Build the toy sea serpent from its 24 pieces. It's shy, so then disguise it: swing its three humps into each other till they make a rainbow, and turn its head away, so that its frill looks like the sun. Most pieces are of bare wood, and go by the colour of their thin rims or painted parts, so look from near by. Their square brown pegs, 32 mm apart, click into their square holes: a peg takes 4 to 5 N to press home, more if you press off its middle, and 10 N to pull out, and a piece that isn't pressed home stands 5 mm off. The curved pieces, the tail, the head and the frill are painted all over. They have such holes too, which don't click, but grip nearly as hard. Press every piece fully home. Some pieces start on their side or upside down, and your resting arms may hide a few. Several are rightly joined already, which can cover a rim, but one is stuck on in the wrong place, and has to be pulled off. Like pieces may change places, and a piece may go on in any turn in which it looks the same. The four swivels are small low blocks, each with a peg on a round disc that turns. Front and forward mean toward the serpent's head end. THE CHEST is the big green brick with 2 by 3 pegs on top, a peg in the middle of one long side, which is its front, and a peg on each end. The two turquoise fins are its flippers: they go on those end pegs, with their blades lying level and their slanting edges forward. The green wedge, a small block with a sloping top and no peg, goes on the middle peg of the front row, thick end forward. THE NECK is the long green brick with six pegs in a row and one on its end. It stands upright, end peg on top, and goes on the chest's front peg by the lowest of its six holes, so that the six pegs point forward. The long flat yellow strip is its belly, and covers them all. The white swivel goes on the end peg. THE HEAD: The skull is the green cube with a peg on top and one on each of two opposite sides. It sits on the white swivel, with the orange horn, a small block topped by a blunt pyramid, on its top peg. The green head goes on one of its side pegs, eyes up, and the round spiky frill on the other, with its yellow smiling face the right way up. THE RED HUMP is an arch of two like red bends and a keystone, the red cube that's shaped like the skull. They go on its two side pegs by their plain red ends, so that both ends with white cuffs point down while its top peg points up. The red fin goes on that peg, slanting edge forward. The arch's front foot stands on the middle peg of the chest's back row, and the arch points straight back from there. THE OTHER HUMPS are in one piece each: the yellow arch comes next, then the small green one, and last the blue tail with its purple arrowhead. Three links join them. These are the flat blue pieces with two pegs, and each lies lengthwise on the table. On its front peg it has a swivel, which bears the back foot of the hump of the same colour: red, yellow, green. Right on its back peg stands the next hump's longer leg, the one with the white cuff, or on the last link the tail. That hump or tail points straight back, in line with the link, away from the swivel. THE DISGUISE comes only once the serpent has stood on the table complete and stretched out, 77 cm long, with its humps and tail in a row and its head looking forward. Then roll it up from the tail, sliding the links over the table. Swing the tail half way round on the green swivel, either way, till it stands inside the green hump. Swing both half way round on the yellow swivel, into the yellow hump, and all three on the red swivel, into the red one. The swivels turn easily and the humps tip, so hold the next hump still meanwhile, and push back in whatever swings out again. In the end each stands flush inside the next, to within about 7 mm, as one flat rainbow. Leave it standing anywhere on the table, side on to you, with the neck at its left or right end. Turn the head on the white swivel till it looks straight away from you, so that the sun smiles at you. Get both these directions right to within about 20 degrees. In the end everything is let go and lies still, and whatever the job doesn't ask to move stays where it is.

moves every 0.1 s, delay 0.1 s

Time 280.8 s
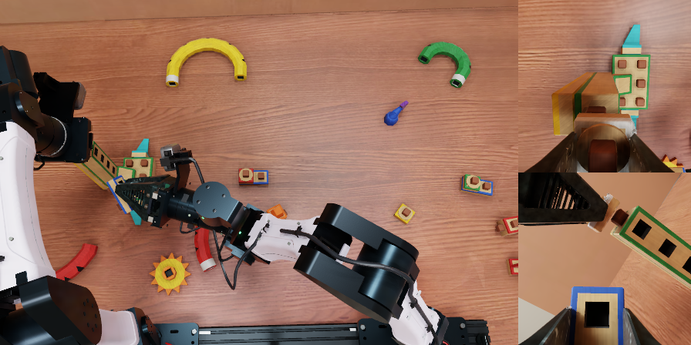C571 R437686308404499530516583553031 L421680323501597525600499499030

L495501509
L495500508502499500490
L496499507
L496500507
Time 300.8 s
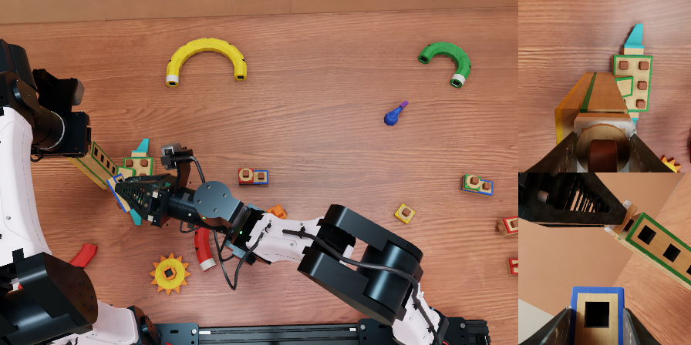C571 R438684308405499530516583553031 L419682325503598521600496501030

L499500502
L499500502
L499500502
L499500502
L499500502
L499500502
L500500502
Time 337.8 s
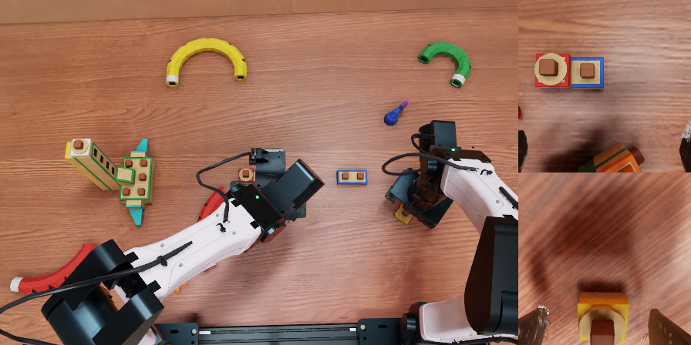C571 R574729308501600501578500437061 L502714313502587549600497499091

R497510489497501502500
R498507490497501502500
R498507489497501502500
R497506490497501501500
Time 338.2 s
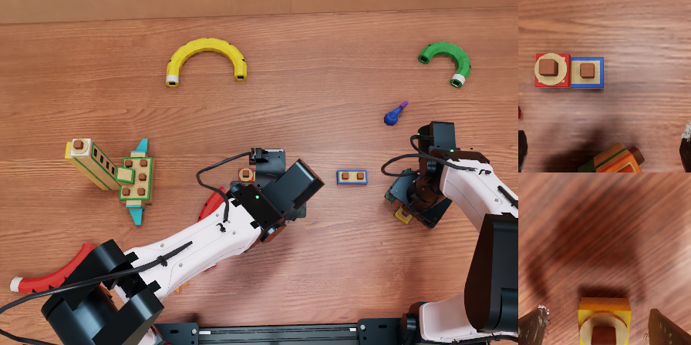C571 R574730308501600502578501437061 L502714313502587549600497499091

R497506489497501501500
R498507489497501501500
R498507489497501501500
R498506489497501501500
R498507488496501502500
R498507488496501501500
R498507488496501501500
R498507488496501501500
R498507488496501502500
R498507488496501501500
R498506490497501501500
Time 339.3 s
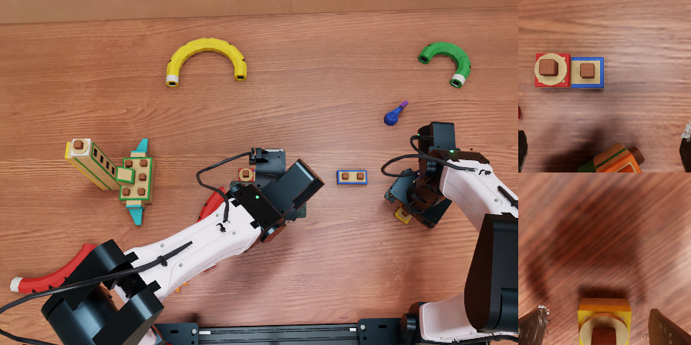C571 R574730308501600502578501437061 L502714313502587549600497499091

R498505490497501501500
R498505491497501501500
R498505491497501501500
R498505491497501501500
R498505491497501501500
R498505491
R498505491
R498505491
R498505491
R498504493
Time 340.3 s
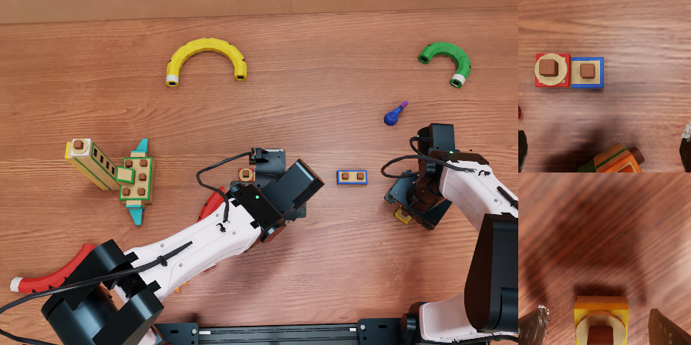C571 R574730307501600501577500436061 L502714313502587549600497500091

R498502496
R499502497
R499501498
R499501498
R499501498
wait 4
R500501499500499501460
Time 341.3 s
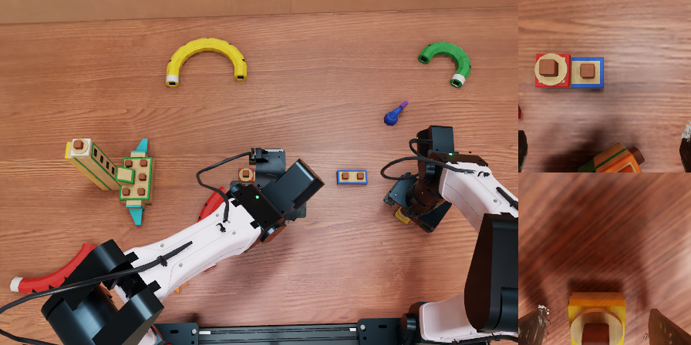C571 R573731306500600500577500436061 L502714313502587549600497500091

R500501500500499500460
R500500499500500500460
R500500500500500500471
R500500500500500500471
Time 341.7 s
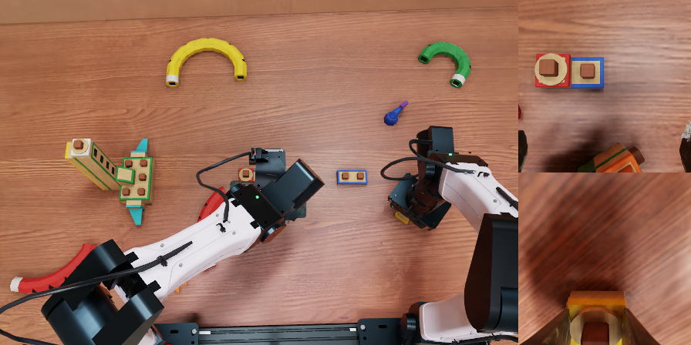C571 R573731306500600500577500436030 L502714313502587549600497500091

R500500500500500500471
hold
R500500499
R501500500
hold
R501488504502500500490 L502500501501504499500
R501476509504500500490 L504500502502507499500
R502465515507499499490 L504501500502510499500
R503455528512500499490 L505502499502512499500
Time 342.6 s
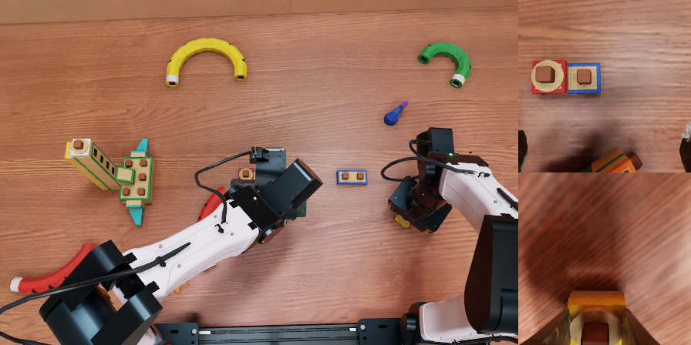C571 R573729303499600496577498436030 L503713315506585552600496495091

R495450534513506499490 L508502499503516498500
R486450531510512500490 L512502501504520498500
R488463525509511500490 L509502499502516499500
R485475526507517501490 L510502498502518500500
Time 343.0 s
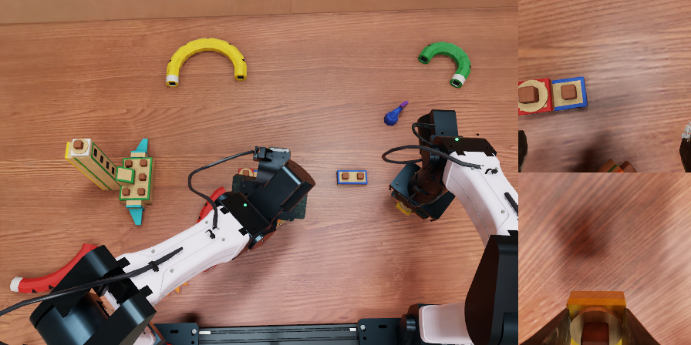C571 R570719308500600500574500433030 L505713316515582556598494483091

R481485524504521501490 L513502499504520498500
R474485527504524501490 L515501500505523497500
R473487527503527502490 L515502499505525498500
R473485527503528502490 L516505498504526499500
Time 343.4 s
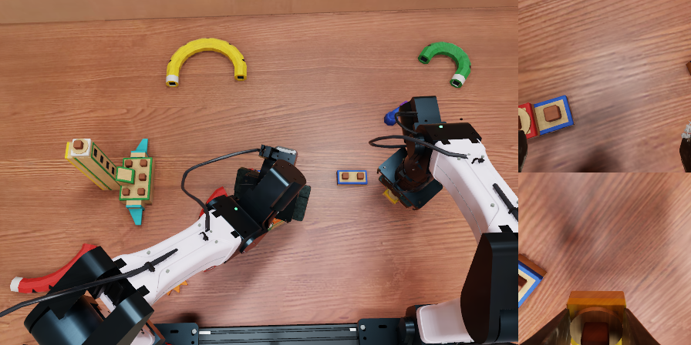C571 R563716313499600501561501421030 L508713318527577558594492466091

R473484529504529502490 L518507497504527499500
R472484528504529501490 L518511496503528500500
R472484527504530501490 L517517495502528501500
R473484527503530502490 L517520494502528500500
